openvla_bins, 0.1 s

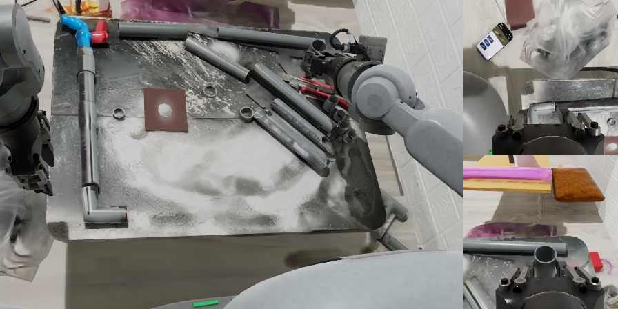R 168 -204 1097, -23 -39 89, 97 1 25, 32. L -256 31 755, -2 47 88, -11 -88 46, 44. Camera 841, 22 -47 -85

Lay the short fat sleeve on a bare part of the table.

128 128 128 129 128 128 50 128 128 128 128 128 128 119
